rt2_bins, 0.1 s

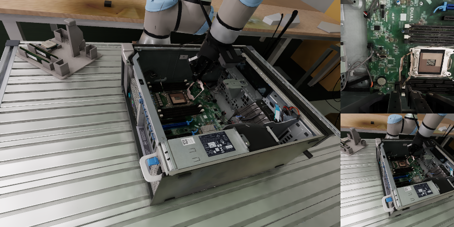R 307 56 100, -21 1 -98, 0 -100 -1, 13. Camera 747 -278 470, -58 36 -73, 32 93 20

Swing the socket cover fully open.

0 128 130 137 128 128 128 218
